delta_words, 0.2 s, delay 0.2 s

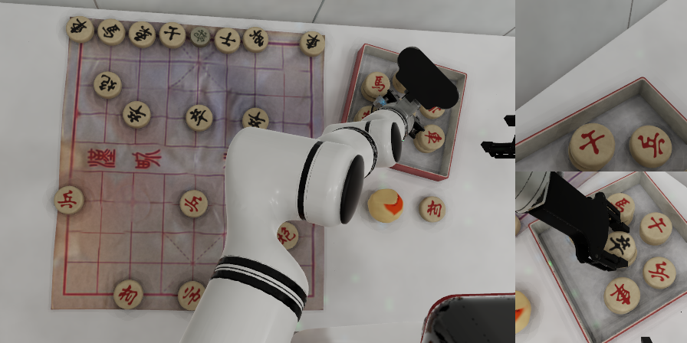R 489 758 202, -26 93 25, 70 1 72, 57. L 355 833 259, 44 82 37, 65 -1 -76, 45. Camera 870, 11 98 17, 99 -11 0

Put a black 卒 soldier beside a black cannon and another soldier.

R right 0 tipaway 0 open 1 L up 12 near 1 close 7
